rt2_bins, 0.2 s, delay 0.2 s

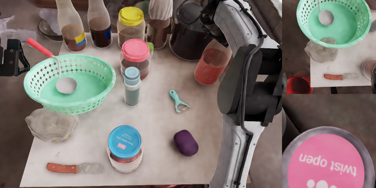R 541 -340 276, 40 -61 -69, -83 -55 1, 62. L 272 261 407, 46 -2 -89, 0 -100 1, 98. Camera -1 -13 718, 55 -4 -83, -2 -100 4

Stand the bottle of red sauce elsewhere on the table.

0 127 128 120 128 129 128 200 128 128 128 128 128 128 0
